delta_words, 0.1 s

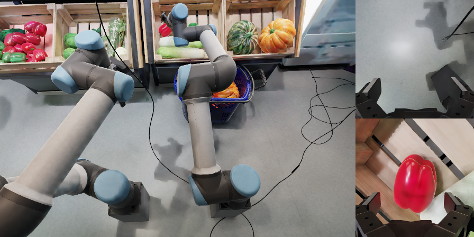R -70 721 1153, -27 69 67, 70 62 -36, 82. L -270 652 520, 0 100 0, 79 0 -62, 85. Camera 1271, -1 84 54, 100 1 0

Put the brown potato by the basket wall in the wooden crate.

R right 25 up 41 near 54 tipaway 2 ccw 4 tipright 3 L right 0
